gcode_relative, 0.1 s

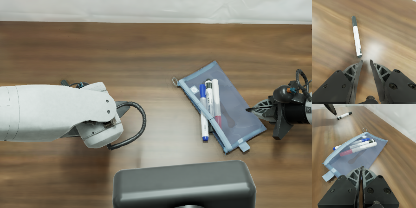R 379 -235 32, 32 63 -70, 89 -46 0, 0. L 372 138 48, 33 9 -94, 37 -93 4, 25. Camera -5 27 966, 41 -3 -91, -8 -100 0

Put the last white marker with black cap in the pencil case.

T2 G91 G1 X3.0 Y7.3 Z0.3 A0.6 B0.2 C0.9 S25.5
